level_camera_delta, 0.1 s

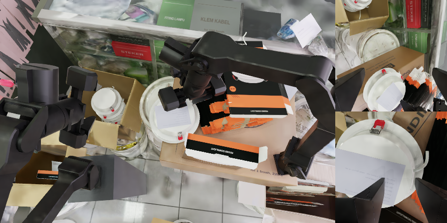R 51 586 251, -12 99 -7, 92 14 36, 38. L -199 490 214, 22 79 57, 29 -61 74, 86. Camera 684, -2 93 36, 100 2 0

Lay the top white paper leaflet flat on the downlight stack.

R502495500500500500499 L500500500500500500501
